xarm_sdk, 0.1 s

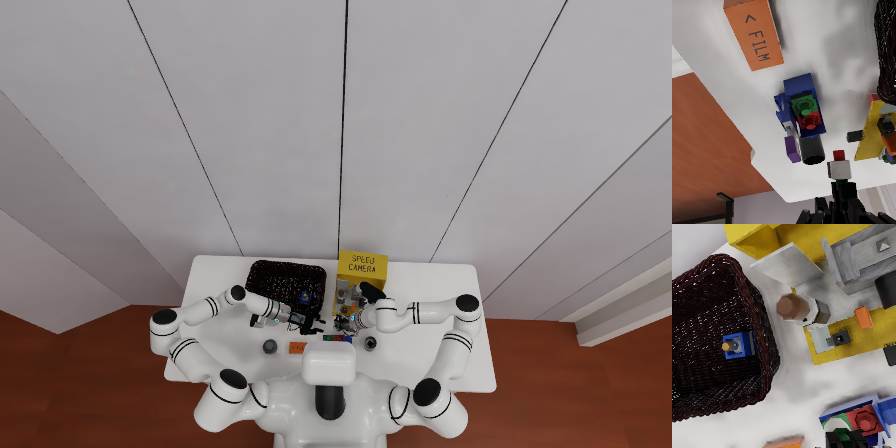R 278 -21 144, 14 38 -91, -34 -85 -41, 12. L 264 45 179, -6 -79 -61, 97 -20 16, 23. Camera -96 -8 1435, 52 1 -85, 4 -100 1
right.set_servo_cartesian([277.7, -21.1, 144.0, -156.1, 0.5, -21.4])
right.set_gripper_position(168)
left.set_servo_cartesian([263.9, 44.8, 178.7, 165.5, 50.9, 67.0])
left.set_gripper_position(309)

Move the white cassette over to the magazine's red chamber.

right.set_servo_cartesian([269.6, -15.5, 159.1, -145.4, 6.0, -29.2])
right.set_gripper_position(0)
left.set_servo_cartesian([257.0, 65.7, 208.7, 153.0, 61.4, 55.1])
left.set_gripper_position(313)
